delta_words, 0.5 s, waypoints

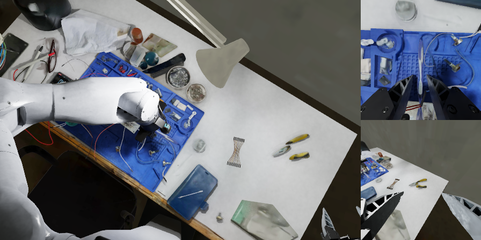R 400 755 -40, -3 58 82, 100 0 4, 82. L -80 947 210, 15 98 -9, -51 0 -86, 29. Camera 965, 0 97 25, 100 0 0

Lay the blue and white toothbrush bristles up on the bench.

L down 3 tipaway 0 close 1
